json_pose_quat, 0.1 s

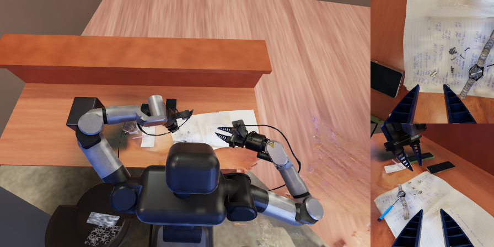R 317 -190 133, 43 82 -39, 88 -47 -1, 27. L 371 44 88, 17 -27 -95, -94 -32 -8, 38. Camera -33 -3 1025, 40 -1 -91, 2 -100 1
{"right": {"position": [0.317, -0.190, 0.133], "rotation": [0.289, -0.714, -0.428, -0.473], "gripper": 0.027}, "left": {"position": [0.371, 0.044, 0.088], "rotation": [0.059, 0.798, -0.581, 0.151], "gripper": 0.038}}

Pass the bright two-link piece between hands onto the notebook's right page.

{"right": {"position": [0.322, -0.177, 0.132], "rotation": [0.301, -0.701, -0.443, -0.471]}, "left": {"position": [0.376, 0.022, 0.062], "rotation": [0.058, 0.787, -0.600, 0.128], "gripper": 0.037}}
